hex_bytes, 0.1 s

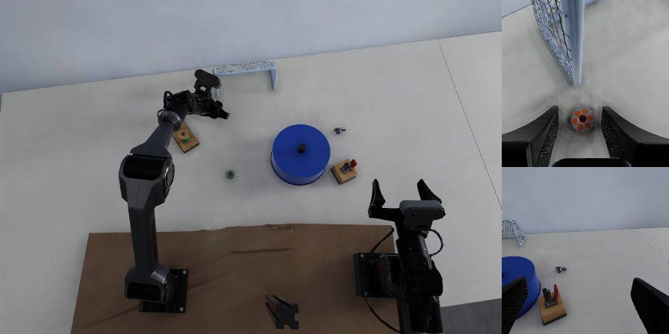R 341 779 221, 1 27 96, 100 1 -1, 100. L -132 972 548, 25 85 46, 88 0 -48, 43. Camera 991, -1 95 33, 100 1 0

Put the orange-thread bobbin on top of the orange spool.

8008008008008008000007FF8018078027FB7EE91C
